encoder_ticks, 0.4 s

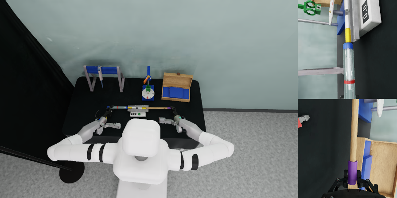R joints 43 60 -87 -102 -11 27 -11, 490 -194 59, 84 29 -46, 47 6 88, 18. L joints -2 66 47 -94 23 7 24, 453 312 53, 92 -28 -29, -31 -2 -95, 24. Camera -157 -39 1333, 49 3 -87, 8 -100 1
2541,2735,1058,885,1928,2356,1919,18,2022,2798,2586,979,2311,2130,2321,24

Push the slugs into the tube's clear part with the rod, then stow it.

2542,2718,1057,878,1926,2376,1925,5,2022,2798,2586,979,2311,2130,2321,5
